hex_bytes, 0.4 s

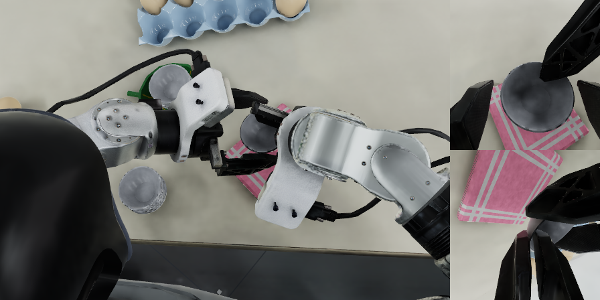R -90 647 295, -37 81 45, -82 -51 25, 4. L -113 644 301, 84 51 17, 21 -2 -98, 72. Camera 727, -22 89 39, 97 24 0

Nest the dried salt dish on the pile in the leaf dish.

7FE8037FB800800800FFF8057EC801822802812738
